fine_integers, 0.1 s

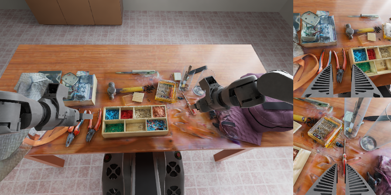R 546 -247 60, 35 13 -93, 33 -95 -1, 23. L 466 254 140, 38 -14 -92, -11 -99 10, 59. Camera 188 22 742, 52 -5 -85, -4 -100 3
54594,-24728,5952,-29726,-4940,-5669,2277,46589,25368,13986,29569,-1274,5898,5905

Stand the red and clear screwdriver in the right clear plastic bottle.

53505,-26190,5479,-30029,-4615,-5274,2408,46580,25355,13995,29582,-1296,5888,5982
